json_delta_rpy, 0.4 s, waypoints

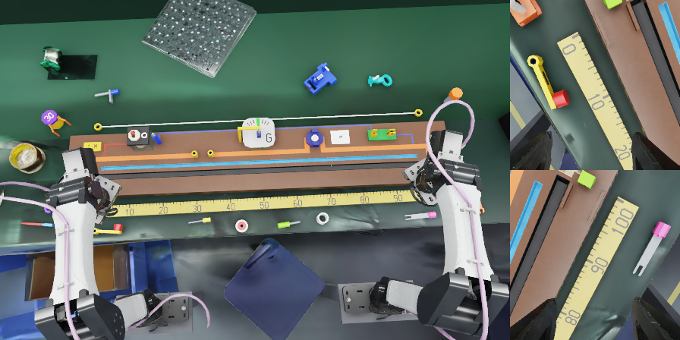R 282 -415 155, 14 -23 -96, -89 -46 -2, 48. L 277 407 157, 13 22 -97, 89 -45 1, 48. Camera 81 24 1084, 27 -1 -96, -5 -100 0

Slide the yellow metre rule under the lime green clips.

{"right": {"position": {"x": -2.4, "y": -33.4, "z": -91.3}, "rotation": {"roll": -4.9, "pitch": -1.1, "yaw": -26.5}, "grip": 0.53}, "left": {"position": {"x": -0.7, "y": 24.1, "z": -94.5}, "rotation": {"roll": 4.8, "pitch": -1.2, "yaw": 26.7}, "grip": 0.53}}
